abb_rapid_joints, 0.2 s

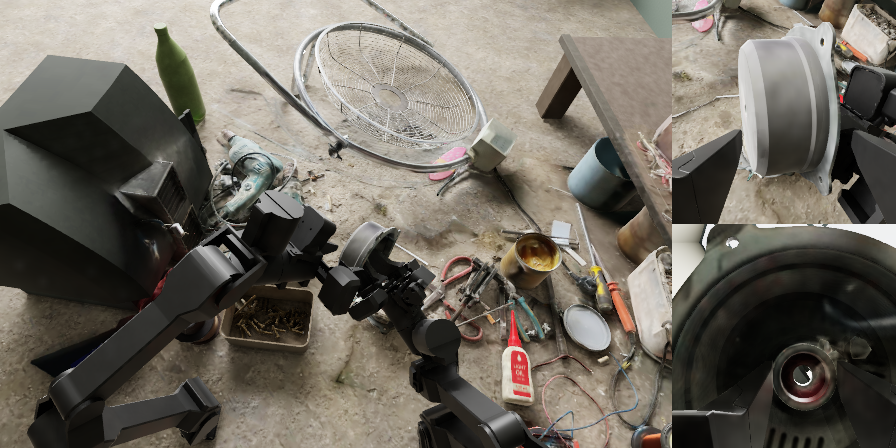R joints 25 63 9 74 -15 39, 263 -58 267, 71 62 34, 69 -50 -53, 32. L joints -41 67 75 -45 15 -8, 223 -24 313, 41 -71 -58, -73 -63 26, 65. Camera -85 -18 898, 54 2 -84, 7 -100 3
T_ROB_R: MoveAbsJ [25.1,62.6,8.7,74.3,-15.4,39.5], vmax, fine, tool0;
T_ROB_R: g_MoveTo 31.9;
T_ROB_L: MoveAbsJ [-40.8,66.6,75.4,-45.4,15.2,-7.6], vmax, fine, tool0;
T_ROB_L: g_MoveTo 64.9;

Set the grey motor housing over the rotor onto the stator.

T_ROB_R: g_MoveTo 0.0;
T_ROB_L: MoveAbsJ [-41.2,67.2,74.9,-44.3,14.9,-8.1], vmax, fine, tool0;
T_ROB_L: g_MoveTo 65.3;
